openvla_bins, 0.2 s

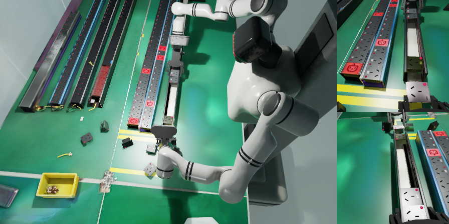R 35 -214 1225, -7 91 41, -99 -10 7, 61. L -9 123 1040, 1 -16 99, 100 5 0, 48. Camera 1014, 0 -51 -86

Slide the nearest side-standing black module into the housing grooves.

128 128 128 128 128 128 84 128 127 130 128 128 128 19
